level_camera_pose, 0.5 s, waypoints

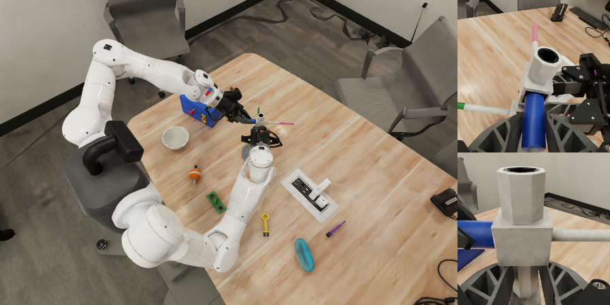R 124 928 671, 6 34 94, 100 0 -7, 22. L 79 887 678, 79 57 -20, -6 -27 -96, 18. Camera 1146, 0 86 51, 100 0 0
R531732418506534594600500493022 L520722419579557480494473404018

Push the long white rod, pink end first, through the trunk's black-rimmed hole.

R531732418506534594600500494000 L523721419580556480494473404000
